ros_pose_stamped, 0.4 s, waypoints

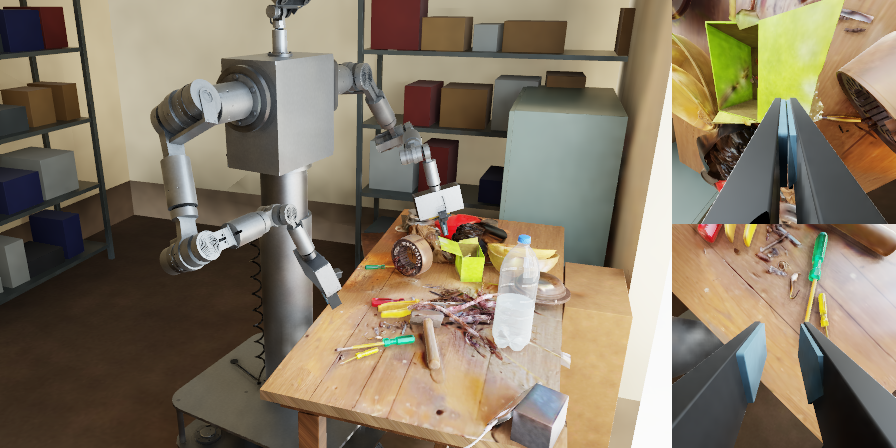R 263 -149 139, 24 33 -91, 82 -58 0, 25. L 350 448 157, 23 14 -96, -79 -56 -26, 0. Base. Camera 998 -1388 879, -47 81 -34, 86 50 0
right_pose: {position: {x: 0.2634, y: -0.1486, z: 0.1387}, orientation: {x: -0.868, y: -0.451, z: -0.187, w: 0.096}}
right_gripper: {position: 0.0252}
left_pose: {position: {x: 0.3502, y: 0.4479, z: 0.1574}, orientation: {x: -0.880, y: 0.455, z: -0.071, w: 0.113}}
left_gripper: {position: 0.0000}
base: {forward: 0.0000, left: 0.0000, turn_left: 0.000}

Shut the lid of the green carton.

right_pose: {position: {x: 0.2635, y: -0.1484, z: 0.1388}, orientation: {x: -0.868, y: -0.450, z: -0.187, w: 0.096}}
right_gripper: {position: 0.0261}
left_pose: {position: {x: 0.2906, y: 0.4478, z: 0.1259}, orientation: {x: -0.850, y: 0.484, z: -0.105, w: 0.180}}
base: {forward: -0.0001, left: 0.0000, turn_left: 0.003}
